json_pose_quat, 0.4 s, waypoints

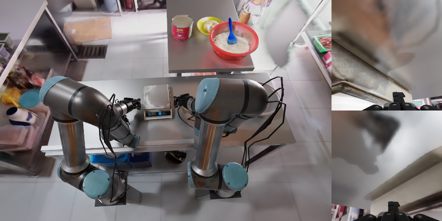R 515 -83 62, 63 47 -61, -60 80 0, 0. L 512 155 63, 66 -43 -62, 55 83 0, 1. Camera -113 -4 1056, 48 -1 -88, -5 -100 -2
{"right": {"position": [0.515, -0.083, 0.062], "rotation": [0.416, -0.282, 0.853, 0.139], "gripper": 0.000}, "left": {"position": [0.512, 0.155, 0.063], "rotation": [0.418, 0.260, 0.861, -0.125], "gripper": 0.001}}

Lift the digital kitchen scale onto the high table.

{"right": {"position": [0.519, -0.075, 0.048], "rotation": [0.416, -0.281, 0.854, 0.139]}, "left": {"position": [0.517, 0.148, 0.048], "rotation": [0.418, 0.259, 0.862, -0.125], "gripper": 0.000}}
